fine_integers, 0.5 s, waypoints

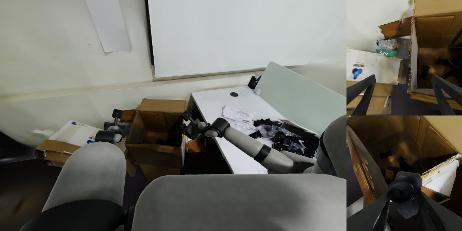R 503 -1 137, 47 52 -72, 78 -62 7, 46. L 519 379 149, 75 12 -65, 0 -98 -19, 89. Base. Camera 60 65 702, 71 1 -71, 0 -100 -2
50285,-75,13720,-23988,-12055,-10111,4559,51895,37859,14939,-27023,1194,-12238,8921,0,0,0

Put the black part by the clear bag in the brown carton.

54511,5924,13797,-23930,-10501,-11221,2163,51909,37855,14924,-27096,1222,-12215,8921,-4,0,6
